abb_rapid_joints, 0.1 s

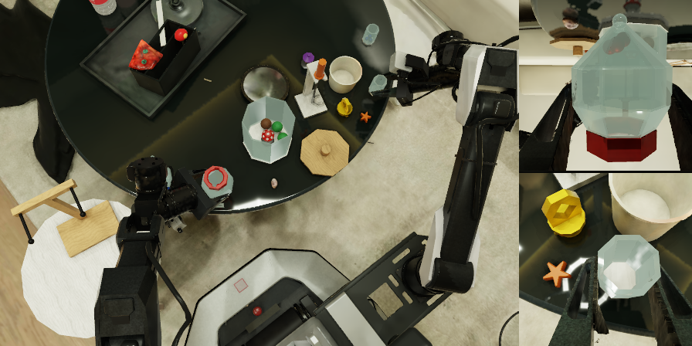R joints -46 150 -99 37 55 -89, 401 -550 60, 59 56 -58, 69 -72 2, 31. L joints -35 155 -117 12 -42 -141, 423 -87 97, 1 -82 -58, 100 2 -1, 66. Camera 167 -18 992, 23 -17 -96, -59 -81 0
T_ROB_R: MoveAbsJ [-45.6,149.8,-98.9,36.9,55.0,-89.0], vmax, fine, tool0;
T_ROB_R: g_MoveTo 30.9;
T_ROB_L: MoveAbsJ [-35.2,155.0,-117.5,12.2,-42.2,-140.8], vmax, fine, tool0;
T_ROB_L: g_MoveTo 65.9;

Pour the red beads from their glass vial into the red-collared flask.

T_ROB_R: MoveAbsJ [-45.8,152.1,-98.9,34.5,55.2,-89.0], vmax, fine, tool0;
T_ROB_R: g_MoveTo 17.9;
T_ROB_L: g_MoveTo 51.7;
